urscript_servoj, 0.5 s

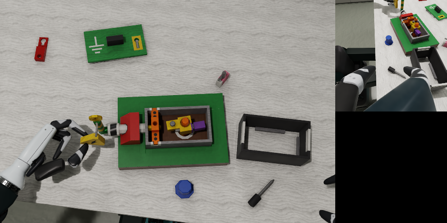R joints -119 -95 133 -28 51 3 3, 352 -258 225, 8 79 -61, 99 -11 -1, 46, tips -6 59 202, 1 119 199, -12 80 139, -35 88 135, -57 99 133. L joints -12 44 -18 -12 -16 -1 -2, 422 199 107, 14 -99 -6, 99 14 -5, 11, tips -14 93 187, -7 157 172, 5 111 123, 28 117 119, 51 127 115. Camera 196 -3 1006, 33 5 -94, 14 -99 0
servoj([-2.0717, -1.6565, 2.3133, -0.4966, 0.8835, 0.0512, 0.0577]) # right
rq_move(131) # right
set_thumb([-0.006, 0.059, 0.202]) # right
set_index([0.001, 0.119, 0.199]) # right
set_middle([-0.012, 0.080, 0.139]) # right
set_ring([-0.035, 0.088, 0.135]) # right
set_little([-0.057, 0.099, 0.133]) # right
servoj([-0.2009, 0.7711, -0.3168, -0.2162, -0.2845, -0.0094, -0.0325]) # left
rq_move(225) # left
set_thumb([-0.014, 0.093, 0.187]) # left
set_index([-0.007, 0.157, 0.172]) # left
set_middle([0.005, 0.111, 0.123]) # left
set_ring([0.028, 0.117, 0.119]) # left
set_little([0.051, 0.127, 0.115]) # left

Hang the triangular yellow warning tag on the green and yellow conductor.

rq_move(120) # right
set_thumb([-0.006, 0.060, 0.201]) # right
set_index([0.001, 0.118, 0.199]) # right
servoj([-0.2225, 0.7661, -0.3168, -0.1833, -0.3010, -0.0106, -0.0448]) # left
rq_move(255) # left
set_thumb([-0.014, 0.092, 0.187]) # left
set_index([-0.007, 0.158, 0.172]) # left
